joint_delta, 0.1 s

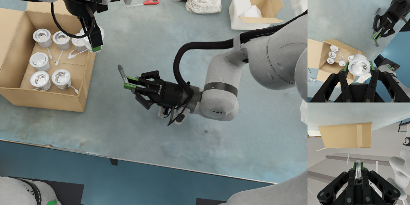R joints -9 25 25 -147 109 101 9, 380 61 158, 13 99 4, -99 13 0, 15. L joints -17 -18 0 -135 -2 116 44, 426 169 298, -1 -3 -100, -85 -53 3, 65. Camera 0 0 850, 42 -3 -91, 10 -99 8

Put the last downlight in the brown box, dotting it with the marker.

R499498499498496501505485 L519535526528530505557460
